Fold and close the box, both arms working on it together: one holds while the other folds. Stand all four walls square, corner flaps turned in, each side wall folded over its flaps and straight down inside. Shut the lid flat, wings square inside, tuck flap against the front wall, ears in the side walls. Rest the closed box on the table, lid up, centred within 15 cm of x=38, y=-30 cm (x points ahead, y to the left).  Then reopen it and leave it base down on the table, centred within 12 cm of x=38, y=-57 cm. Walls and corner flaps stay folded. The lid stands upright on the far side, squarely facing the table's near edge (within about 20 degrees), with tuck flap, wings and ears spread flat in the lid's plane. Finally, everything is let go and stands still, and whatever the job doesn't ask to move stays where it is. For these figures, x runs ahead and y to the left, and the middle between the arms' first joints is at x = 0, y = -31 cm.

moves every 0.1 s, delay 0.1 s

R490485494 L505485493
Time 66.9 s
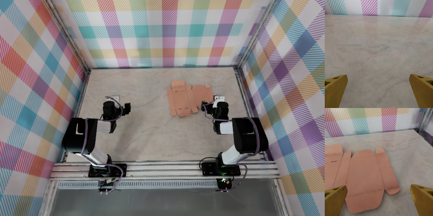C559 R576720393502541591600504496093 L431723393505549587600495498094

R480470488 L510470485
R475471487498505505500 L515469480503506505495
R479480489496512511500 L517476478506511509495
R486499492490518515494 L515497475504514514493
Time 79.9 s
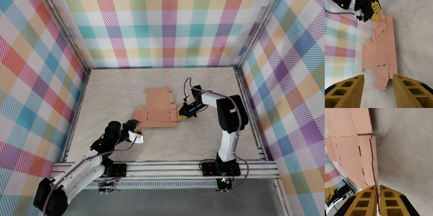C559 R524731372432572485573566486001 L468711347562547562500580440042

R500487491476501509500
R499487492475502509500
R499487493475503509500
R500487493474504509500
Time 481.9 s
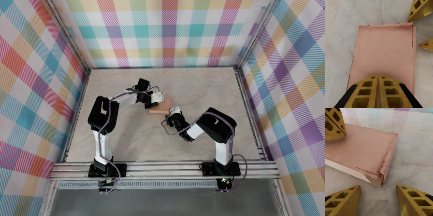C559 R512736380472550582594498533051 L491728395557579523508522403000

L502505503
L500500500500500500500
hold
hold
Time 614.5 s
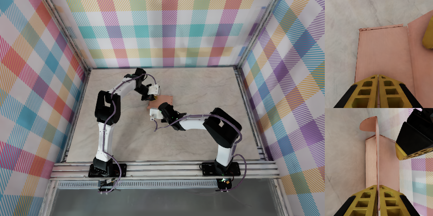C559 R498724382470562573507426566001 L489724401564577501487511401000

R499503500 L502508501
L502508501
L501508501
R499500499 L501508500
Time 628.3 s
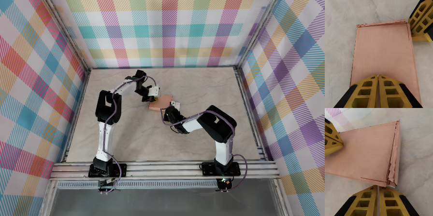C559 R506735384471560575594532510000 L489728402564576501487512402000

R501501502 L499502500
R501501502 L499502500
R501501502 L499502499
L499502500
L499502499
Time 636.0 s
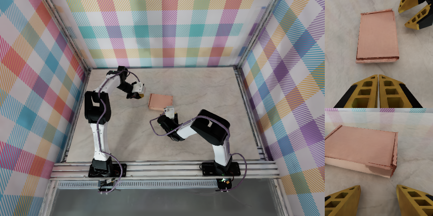C559 R507734379492550586599498511052 L469718401567574500486513402000

L543509500500499502500
L540511501499498502500
L532511503499496503500
L524509504499496502500
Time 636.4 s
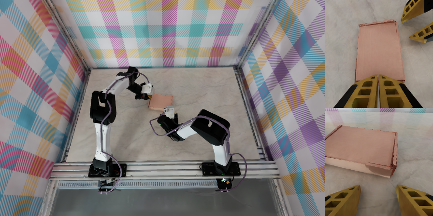C559 R507734379492550586599498511052 L482721400565576499484512402000

R500501503 L517507506500496502500
R501503506 L513507506501497501500
R501504509 L510508505
R502504510 L509508504
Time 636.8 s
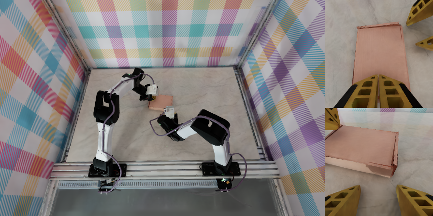C559 R506734379491550586599497512052 L487724401564577500486511402000

R501504511 L509508502
R501505512 L506509500
R500504512 L504509499
R498505512 L503509498
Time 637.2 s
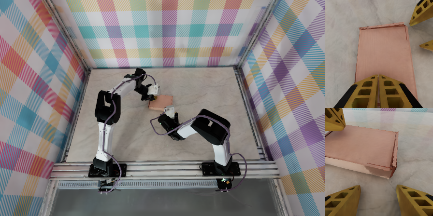C559 R507734380491551586599497512052 L489725402564577502487513402000

R497505513 L502511497
R497505512 L501512496
R496505512 L501512495
R495505511 L501512494
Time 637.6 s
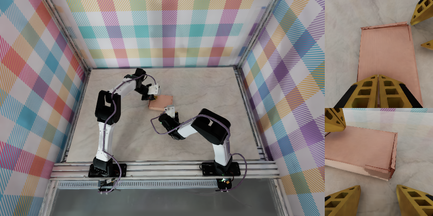C559 R508734381491551586599497512052 L489726403564577503487514402000

R495505511 L501512494
R496505511 L501512493
R496505510 L501511493
R497504508 L501510493
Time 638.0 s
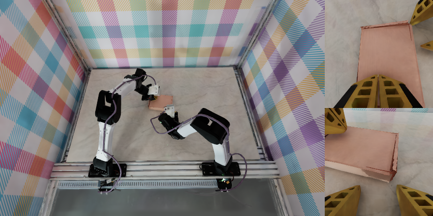C559 R507735382491551586599497512052 L489726403564577503487514402000

R498502505 L501509494
R498500503 L501509493
L501508494
L500505496
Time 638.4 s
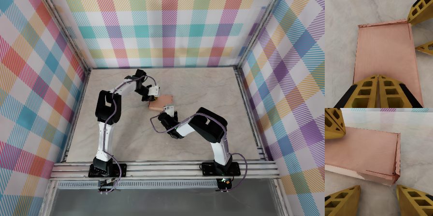C559 R506736383491550586599498511052 L489728402564577502487513402000

L500502499
L500502499
L500502498
L500502498
L500502498
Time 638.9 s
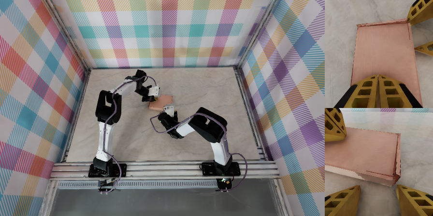C559 R506736383491550586599498511052 L489728402564577502488513402000

L499502498
L499502498
L499502497
R499500500 L499502497
L499502497
R498500500 L499502497
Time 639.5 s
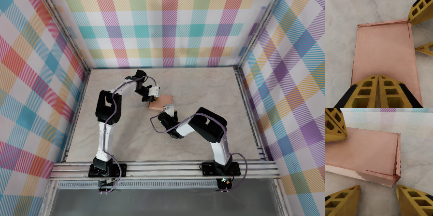C559 R506736384491549586599498511052 L489728402564577502488513402000

R498501499 L499502497
R498502499 L499502497
R498502499 L499502497
R498502498 L499502497
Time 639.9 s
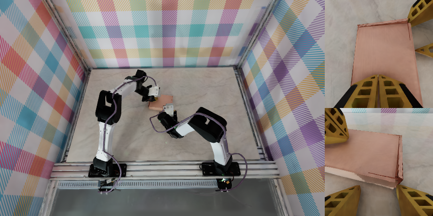C559 R505735384491549587599499511052 L489728402564577502488513402000

R498502498 L499502497
R500500500500500500500 L499502497
R500500500 L499502497
L499502497
L499502497
R499500498 L499502498
R498501498 L499502498
R498501497499499500500 L500502498
R499502497 L499502498
R499502498 L499502498
R498502498 L499502498
R498502498 L499502498
R497502498 L499502498
R497502498 L500502498
R497502498 L499502498
R497502498 L499502498
R497502498 L499502498
R498502498 L500502498
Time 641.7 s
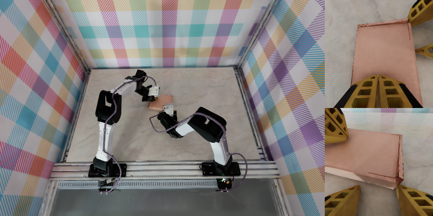C559 R505736384491549587599498511052 L489728402564577502488513402000

R498501498 L499502498
R498501498 L499502498
R498501498 L500502498
R498501498 L499502498
R498501498 L499502498
R498501498 L499502498
R498500498 L500502498
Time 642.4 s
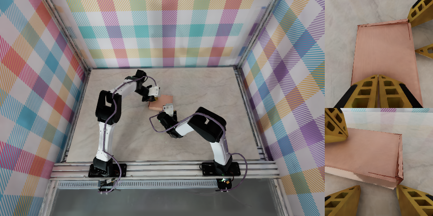C559 R505736384492550586599498511052 L489728402564577502488513402000

R498500499 L499502498
R498500499 L499502498
L499502498
L499502498
R498500499 L499502498
R498500498 L499502498
R498500497 L499502498
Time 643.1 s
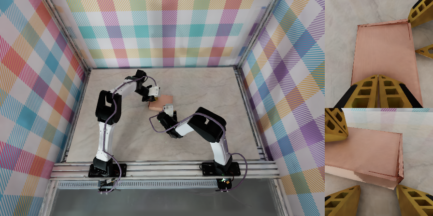C559 R505736384492550586599498511052 L489728402564577502488513402000

R499499497 L500502498
R499499497 L500502498
R499499496500499500500 L499502498
R499499495 L499502498
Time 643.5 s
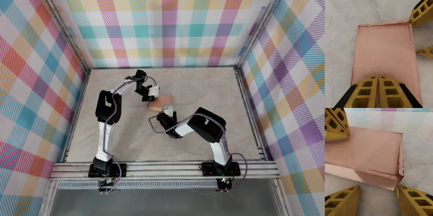C559 R505736383492550586599498511052 L489728402564577502488513402000

R500499495500498500500 L499502498
R500498494500497500500 L499502498
R501498494500495500500 L499502498
R501497493500494500500 L499502498
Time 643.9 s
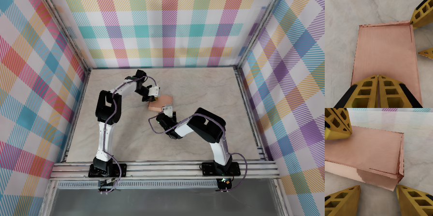C559 R504736382491550586599497512052 L489728402564577502488513402000

R501496492500493501500 L499502498
R501493493501493501500 L499502498
R502490494502493501500 L499502498
R502490494501492501500 L499502498
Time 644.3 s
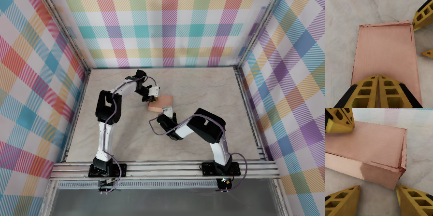C559 R504737380488551585599497516052 L489728402564577502488513402000

R502489494501492501500 L499502498
R502489495501493501500 L499502498
R502489497501495501500 L499502498
R502489499502496501500 L499502498
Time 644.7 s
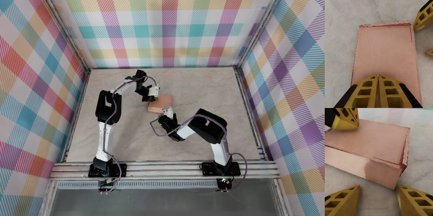C559 R504737379484551584598497520052 L489728402564577502488513402000

R502489500502497501500 L499502498
R502489500502497502500 L499502498
R502489500502497502500 L499502498
R502489501502498502500 L499502498
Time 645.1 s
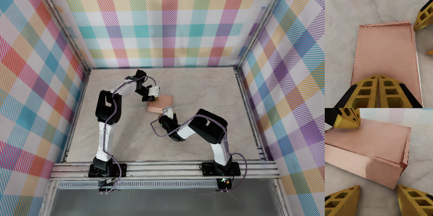C559 R504737378483552584597496522052 L489728402564577502488513402000

R502490503 L499502498
R502491505502502502500 L499502498
R502492505502502502500 L499502498
R501492505502502502500 L499502498
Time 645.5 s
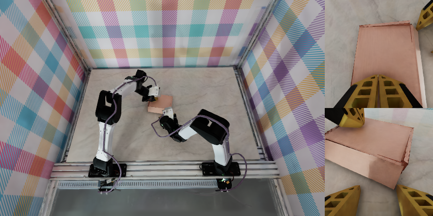C559 R504737377480552583597497525052 L490728403564577503488514402000

R500493504502502502500 L499502498
R500495503 L499502498
R502499502 L499502498
R503504500 L499502498
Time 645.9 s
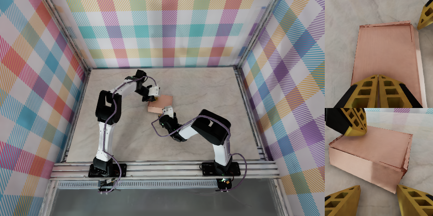C559 R503734378478549584597500525052 L490728403564576503488514402000

R504505500 L499502498
R504505500 L499502498
R504505500 L499502498
R504505500 L499502498
R503504500 L499502498
R503504500 L499502498
R503504500 L499502498
R502503500 L499502498
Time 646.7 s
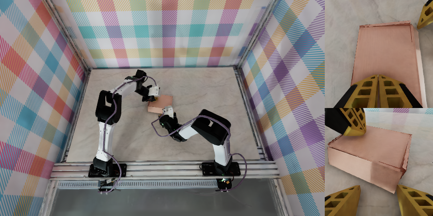C559 R503734378479550584597499525052 L490728403564576503488514402000

R501503500 L499502498
R500502500 L499502498
R500502500 L499502498
R502503499500498500500 L499502498
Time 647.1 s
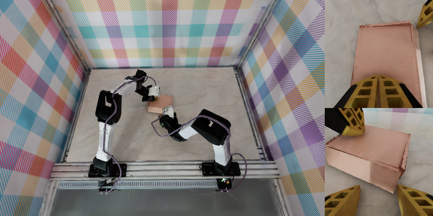C559 R503734378480550584597498524052 L490728403564576503488514402000

R505503497500496500500 L499502498
R506505499500492499500 L499502498
R506506500500488500500 L499502498
R502505501500484500500 L499502498
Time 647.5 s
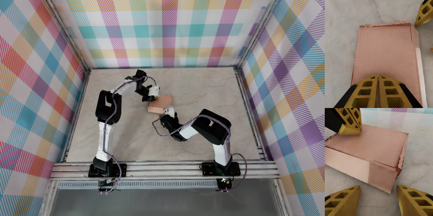C559 R505735379480550584597497525052 L490728403564576503488514402000

R498504501500481501500 L499502498
R493502499501484502500 L499502498
R491501496501487502500 L499502498
R490501494501490502500 L499502498
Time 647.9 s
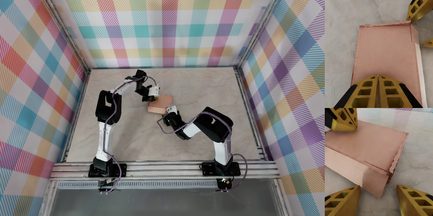C559 R508736382472551582594498533052 L490728403564576503488514402000

R492503494500492501500 L499502498
R493504494500493501500 L499502498
R493504494500493501500 L499502498
R493504494500494501500 L499502498
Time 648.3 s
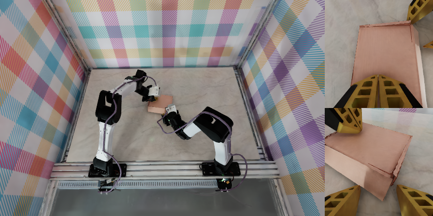C559 R507735382470550581593498536052 L490728403564576503488514402000

R492504494500494501500 L499502498
R492504495500494500500 L499502498
R492503496500495501500 L499502498
R492503496500495501500 L499502498
R491503496500495501500 L499502498
R491503496500495501500 L499501498
R491502496500495501500 L499502498
R491501497501495501500 L499502498
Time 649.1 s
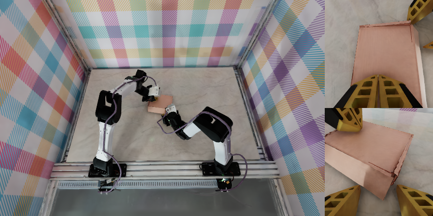C559 R507736381470551581593498536052 L490728403564576503488514402000

R491501497501495501500 L499502498
R491500497501495501500 L499502498
R492498497501496501500 L499502498
R494497499501497501500 L499502498
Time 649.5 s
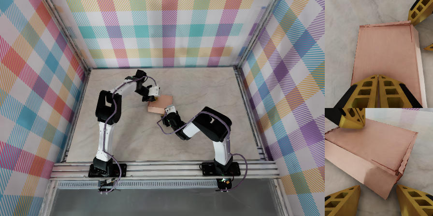C559 R505737381468551580592498539052 L490728403564576503488514402000

R497498500 L499502498
L499502498
L499502498
L499502498
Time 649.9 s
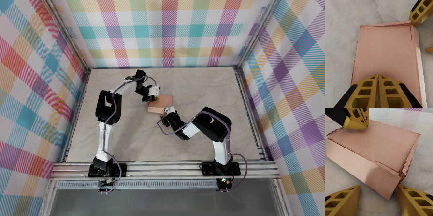C559 R505737380467551580592498539052 L490728403564576503488514402000

L499502498
L499502498
L499502498
L499502498
L499502498
R500500500 L499502498
L499502498
L499502498
L499502498
L499502498
R500500499 L499502498
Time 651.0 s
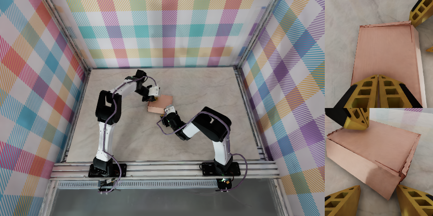C559 R505737381467551580592498539052 L490728403564576503488514402000

R500500498 L499502498
R500500498 L499502498
R500499497 L499502498
R500499496 L499502498
R499499495 L499502498
R499498494 L499502498
R499498493 L499501498
R499497492 L499501498
R499497492 L499501498
R499496491 L499502498
R499496490 L499501498
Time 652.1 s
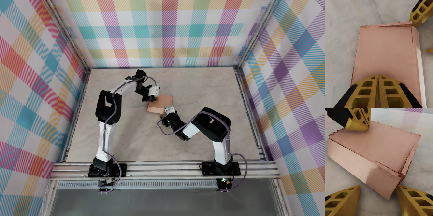C559 R504737380466550580592498540052 L490728403564576503488514402000

R499495490 L499501498
R499494490 L499501498
R499493490 L499501498
R499492490 L499501498
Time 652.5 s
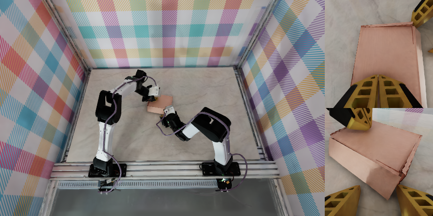C559 R504737380467550580592497540052 L490728403564576503488514402000

R499491489 L499501498
R500489488 L499501498
R502488486499500498500 L499501498
R505487485500499495500 L499501498
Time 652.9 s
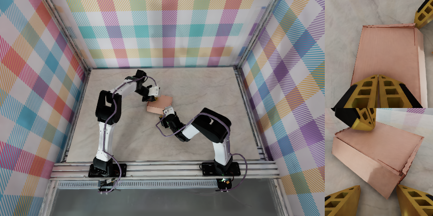C559 R502735378465550580591497541052 L490728402565576502488514402000

R508488484500498493500 L499502498
R510490484501498491500 L499502498
R510493487502496486500 L499502499
R510495490503494482500 L499501499
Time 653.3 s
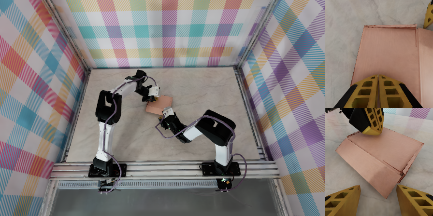C559 R501731374462548579589494546052 L490728402564576502488514402000

R511497493503492478500 L499501499
R512497495503492476500 L499501499
R511497495503491475500 L499501499
R509495496504491475500 L499501499
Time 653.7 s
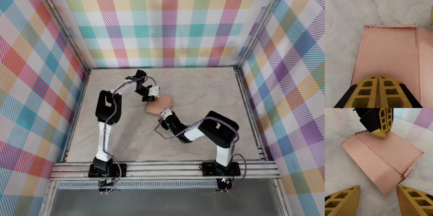C559 R501730373462550578582480553052 L490728402564576502488514402000

R505495499504490475500 L499501499
R503495502505489475500 L499501499
R502496503505489474500 L499501499
R502497503505489473500 L499501499
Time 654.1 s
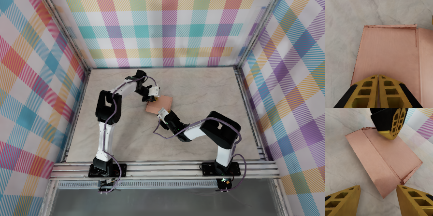C559 R501729374463552577570461560052 L490728402564576502488514402000

R503499503505489473500 L499501499
R504501502505489473500 L499501499
R505504502504489472500 L499501499
R505505502504489471500 L499501499
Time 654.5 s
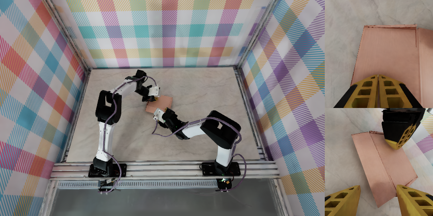C559 R498727376463553576550442564052 L490728402564576502488514402000

R505506503504489471500 L499501499
R506509502503489471500 L499501499
R507512502503489470500 L499501499
R507514501503489469500 L499501499
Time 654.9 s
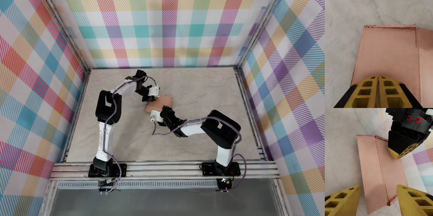C559 R496725377464553576531430564052 L490728402564576502488514402000

R509514500501493475500 L499501499
R511514498499497482500 L499501499
R512513497497500487500 L499501499
R512512497497502490500 L499501498
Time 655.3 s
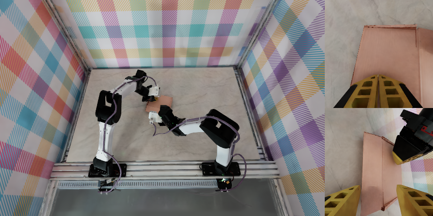C559 R495725378465555575513423563052 L490728402564576502488514402000

R512512498496503491500 L499501499
R512511498496503492500 L499502499
R511510498497503492500 L499501499
R511509498498503493500 L499501499
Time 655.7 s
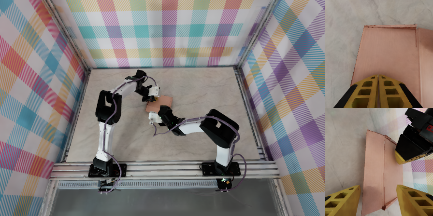C559 R495726378466557575511424564052 L490728402564576502488514402000

R509507499498503495500 L499501499
R506505499499502497500 L499501499
R503502500 L499501499
L499501499
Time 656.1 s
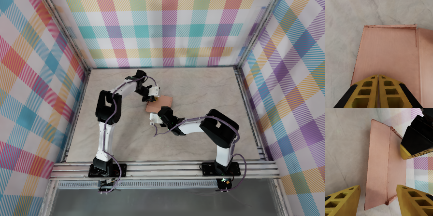C559 R498728377471560574508424565052 L490728402564576502488514402000

L499501499
L499501499
L499502499
R494502503500505501500 L499501499
R489504506500511501500 L499501499
R490503508500510501500 L499501499
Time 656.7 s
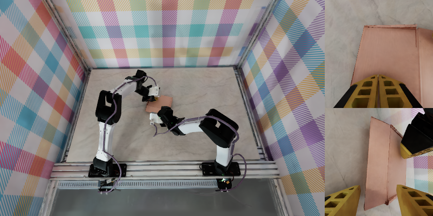C559 R497729379474560575510424564052 L490728402564576502488514402000

R495502507500507501500 L499501499
R503501508499505500500 L499501499
R503502509499503500500 L499501499
R502496507499502500495 L499501499
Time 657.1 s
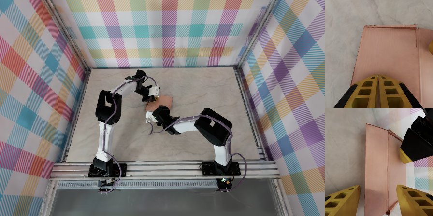C559 R494729380477560577513424564052 L490728402564576502488514402000

R503491504499502500495 L499501499
R504488503499502500489 L499501499
R504485503500501501492 L499501499
R504483504501501502487 L499501499
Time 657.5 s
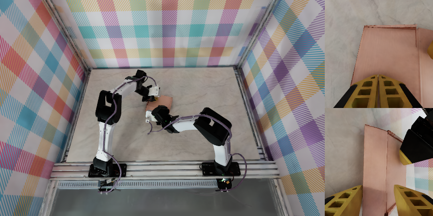C559 R494729381478562576511425565040 L490728402564576502488514402000

R503480506501501503491 L499501499
R503479508502501503485 L499501499
R502477509502501504490 L499501498
R500480506502501504484 L499501498
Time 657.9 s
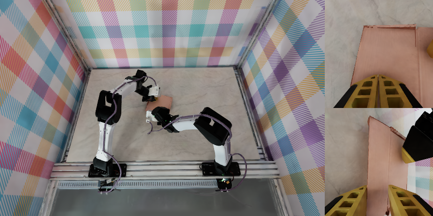C559 R495730381480563575511425565024 L490728403565576503488514402000

R499483503502500504489 L499501498
R498485500502500504484 L499501498
R498489499502500504489 L499499498
R499494497500499503500 L499498499
